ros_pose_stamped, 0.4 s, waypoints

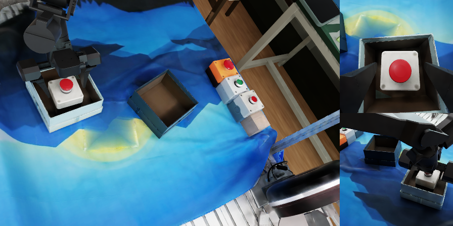R 461 -216 87, 50 5 -86, 6 -100 -3, 86. Camera 835 -361 759, -28 48 -83, 42 84 35
pose: {position: {x: 0.4613, y: -0.2161, z: 0.0869}, orientation: {x: -0.965, y: -0.023, z: -0.261, w: 0.021}}
gripper: {position: 0.0860}

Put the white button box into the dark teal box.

pose: {position: {x: 0.4604, y: -0.2148, z: 0.0659}, orientation: {x: -0.964, y: -0.023, z: -0.266, w: 0.017}}
gripper: {position: 0.0846}
